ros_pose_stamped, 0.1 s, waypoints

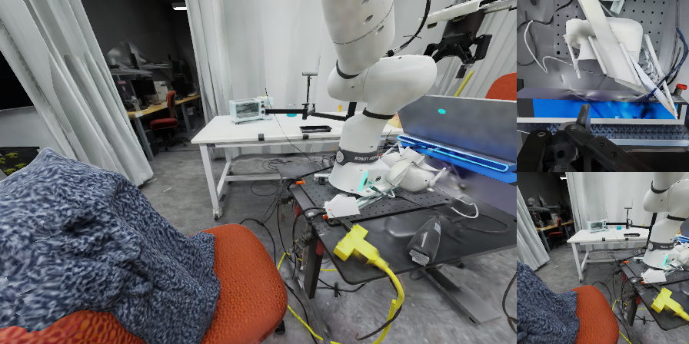R 291 40 359, -1 -2 -100, -9 100 -2, 88. Camera -416 -478 390, 14 87 -48, 98 -19 -5
pose: {position: {x: 0.2909, y: 0.0402, z: 0.3588}, orientation: {x: 0.043, y: -0.999, z: 0.008, w: 0.004}}
gripper: {position: 0.0880}

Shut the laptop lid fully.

pose: {position: {x: 0.2875, y: 0.0434, z: 0.2977}, orientation: {x: 0.035, y: -0.999, z: -0.001, w: -0.001}}
